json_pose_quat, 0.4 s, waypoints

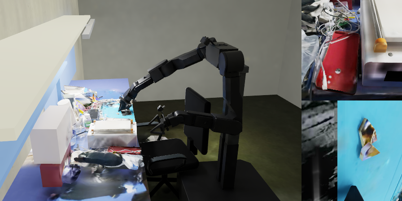R 630 -371 11, 60 0 -80, 79 18 59, 0. L 448 229 135, 94 0 -35, -1 -100 -2, 99. Camera 614 1724 848, -10 -93 -34, -99 11 0
{"right": {"position": [0.630, -0.371, 0.011], "rotation": [0.243, 0.607, 0.730, 0.200], "gripper": 0.000}, "left": {"position": [0.448, 0.229, 0.135], "rotation": [0.005, -0.823, 0.007, -0.569], "gripper": 0.099}}

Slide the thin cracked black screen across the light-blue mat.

{"right": {"position": [0.599, -0.377, 0.010], "rotation": [0.234, 0.610, 0.730, 0.204]}}
